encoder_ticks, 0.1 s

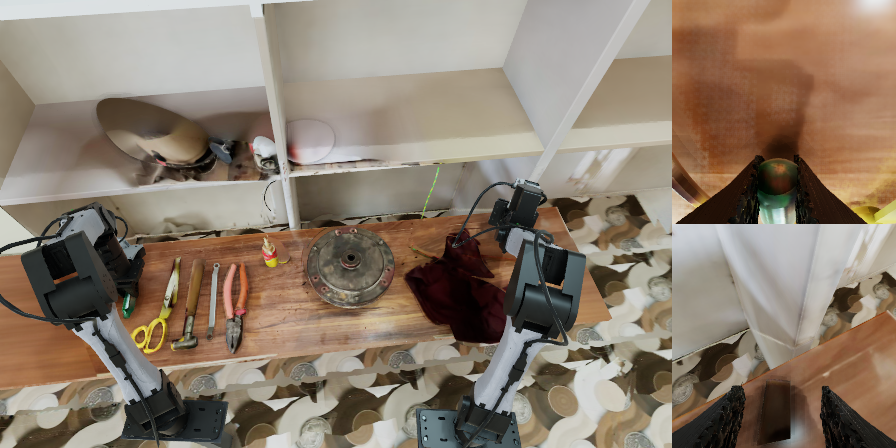R joints -16 118 72 9 4 2, 526 -479 66, 74 -30 -60, -37 -93 1, 48. L joints 29 120 85 -69 -6 21, 275 484 16, -26 -3 -96, 12 -99 -1, 20. Camera -128 -43 963, 55 2 -83, 4 -100 -1
1863,3393,2870,2154,2094,2074,48,2380,3409,3010,1265,1980,2284,20

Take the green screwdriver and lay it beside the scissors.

1860,3403,2880,2148,2081,2087,49,2380,3409,3009,1265,1980,2284,0
